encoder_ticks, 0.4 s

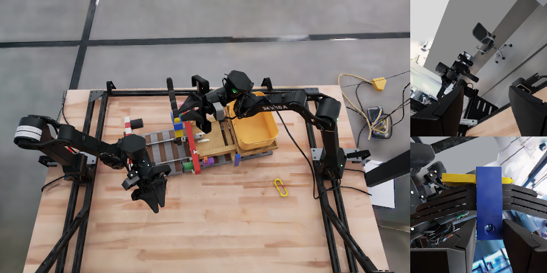R joints -25 117 76 62 -57 -49, 87 67 316, -55 81 22, 41 4 91, 22. L joints 0 91 28 61 66 56, -156 134 204, -91 -41 0, -23 51 -83, 39. Camera -315 -10 1017, 43 1 -90, -1 -100 -1
1759,3374,2918,2754,1399,1488,22,2047,3079,2364,2747,2803,2684,39

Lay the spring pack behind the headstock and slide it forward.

1759,3375,2918,2754,1399,1488,0,2142,2974,2371,2649,2732,2709,40
